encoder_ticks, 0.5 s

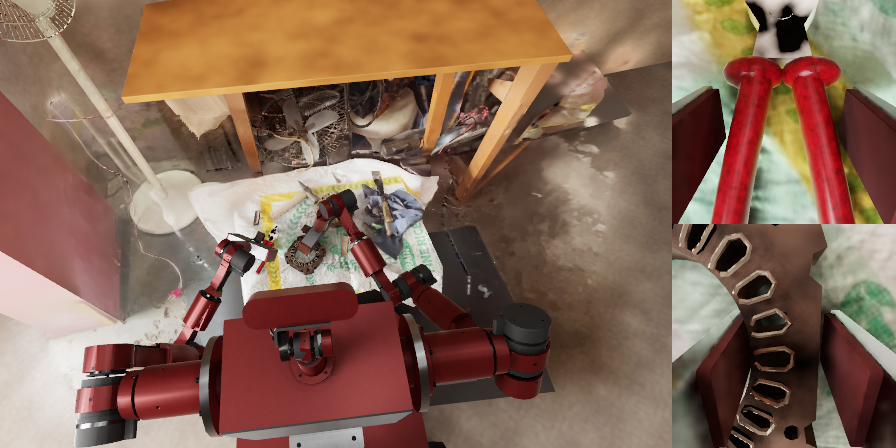R joints 144 -109 -105 -48 8 92 -26, 528 3 20, 15 20 -97, 78 -62 -1, 31. L joints -101 -96 129 -105 2 86 -9, 534 177 20, 43 -26 -86, -51 -86 0, 51. Camera -138 -39 1256, 51 -3 -86, -11 -99 -3
3687,803,858,1505,2135,3090,1752,31,904,961,3517,855,2072,3032,1946,51

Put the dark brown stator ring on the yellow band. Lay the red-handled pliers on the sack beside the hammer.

3704,783,861,1484,2115,3138,1798,0,841,949,3504,823,2041,3120,1945,10
